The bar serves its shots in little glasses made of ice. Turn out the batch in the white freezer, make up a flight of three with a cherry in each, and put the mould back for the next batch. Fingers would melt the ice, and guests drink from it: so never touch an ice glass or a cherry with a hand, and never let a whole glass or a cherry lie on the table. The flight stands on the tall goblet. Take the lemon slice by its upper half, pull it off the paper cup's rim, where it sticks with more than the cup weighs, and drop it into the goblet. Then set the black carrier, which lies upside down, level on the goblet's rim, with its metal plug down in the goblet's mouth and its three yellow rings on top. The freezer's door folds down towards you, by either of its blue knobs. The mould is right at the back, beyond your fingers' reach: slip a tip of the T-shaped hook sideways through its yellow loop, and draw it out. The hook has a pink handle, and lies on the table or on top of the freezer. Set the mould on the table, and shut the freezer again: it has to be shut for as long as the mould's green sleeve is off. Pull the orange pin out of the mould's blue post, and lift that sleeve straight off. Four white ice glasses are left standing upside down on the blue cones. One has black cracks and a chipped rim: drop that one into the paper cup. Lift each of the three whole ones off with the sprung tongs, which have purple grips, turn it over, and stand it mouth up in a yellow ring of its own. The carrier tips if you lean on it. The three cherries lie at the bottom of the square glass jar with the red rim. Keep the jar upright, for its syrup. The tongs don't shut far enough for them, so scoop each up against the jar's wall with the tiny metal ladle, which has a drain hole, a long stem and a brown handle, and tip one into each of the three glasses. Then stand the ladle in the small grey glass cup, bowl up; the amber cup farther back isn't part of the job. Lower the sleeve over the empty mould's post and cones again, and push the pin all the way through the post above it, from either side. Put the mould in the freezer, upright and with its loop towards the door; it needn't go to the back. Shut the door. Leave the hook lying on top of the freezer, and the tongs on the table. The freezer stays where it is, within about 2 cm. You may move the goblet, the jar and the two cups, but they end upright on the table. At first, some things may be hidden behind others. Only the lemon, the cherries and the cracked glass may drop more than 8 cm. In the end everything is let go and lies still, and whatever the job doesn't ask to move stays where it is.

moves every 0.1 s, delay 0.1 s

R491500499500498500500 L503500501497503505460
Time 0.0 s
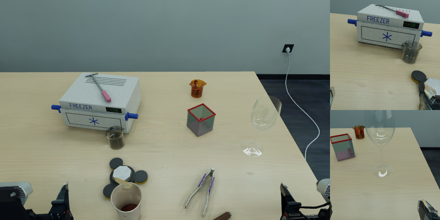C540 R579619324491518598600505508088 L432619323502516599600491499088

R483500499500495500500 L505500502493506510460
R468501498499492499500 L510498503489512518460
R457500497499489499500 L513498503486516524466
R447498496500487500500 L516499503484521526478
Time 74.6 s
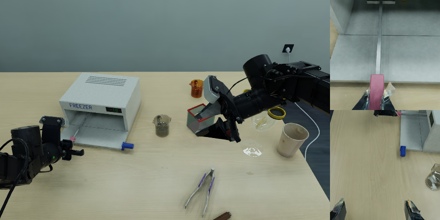C540 R520603355417556504506501600061 L423640377514554583599500483014

L507501523
L507503526
L505503522
L504504517
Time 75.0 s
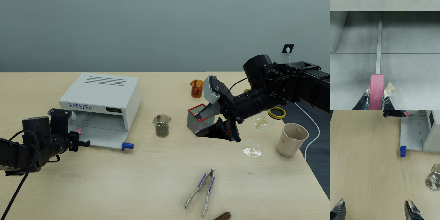C540 R520603355417556504506501600061 L426640387515553583598500482014

L502503514
L501503512
L505502506
L508503500
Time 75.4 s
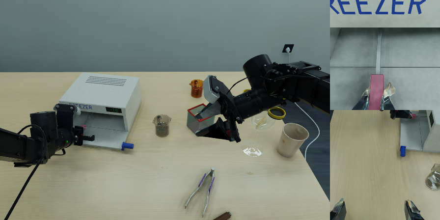C540 R520603355417556504506501600061 L428641391515553583598500483014

L511503498
L511502497
L510500498
L509499498
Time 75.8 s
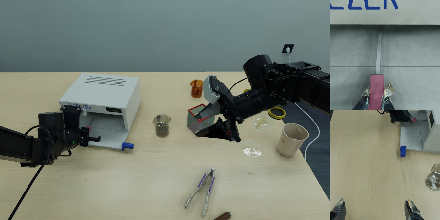C540 R520603355417556504506501600061 L432642390515555582598500482014

L504498494
L498497490
L495497488
L495497487
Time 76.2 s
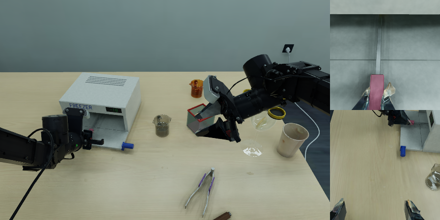C540 R520603355417556504506501600061 L435643387515555582598500483014

L494498479
L493499472
L492500468
L492501466500500500490
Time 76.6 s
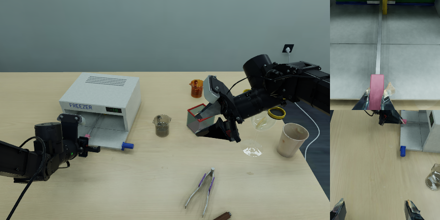C540 R520603355417556504506501600061 L433642377515554583599499483014

L491501464
L491501464
L492502464
L492503464
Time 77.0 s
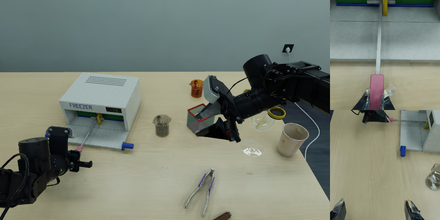C540 R520603355417556504506501600061 L431641364515553583599499483014

L492503463
L492503463
L493503466
L494504469
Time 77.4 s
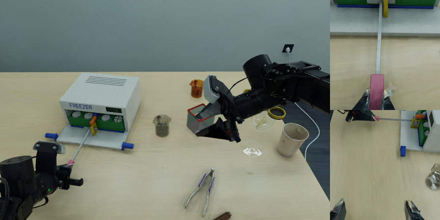C540 R520603355417556504506501600061 L428641352515553584599499483014

L495505475
L497505480
L497505483
L498506484497500500490
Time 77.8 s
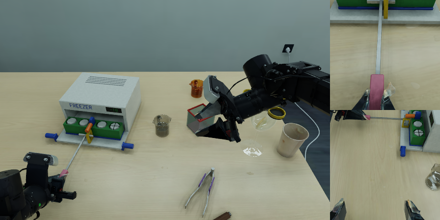C540 R520603355417556504506501600061 L427641343515552584599500483014

L499506489497500500490
L499507493497500500490
L497506499
L496505502
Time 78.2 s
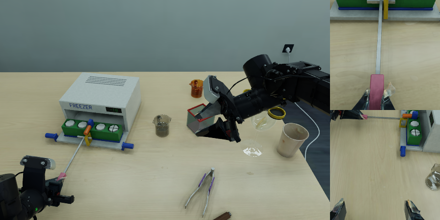C540 R520603355417556504506501600061 L426641341515552584599500483014

L488504503
L482501504
L480501503
L483501503
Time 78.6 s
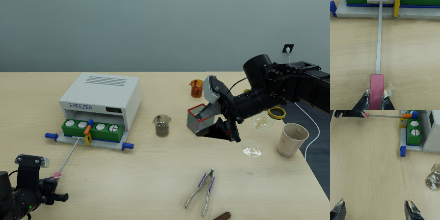C540 R520603355417556504506501600061 L420641343514554583599499484014

L491501501
L498501500
L501502499
hold
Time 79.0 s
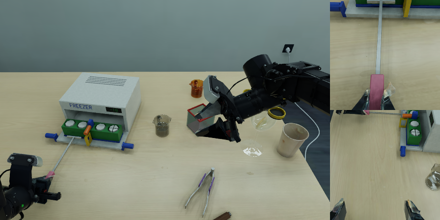C540 R520603355417556504506501600061 L418641343514554583599499484014

hold
hold
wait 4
L500491500
L500482500
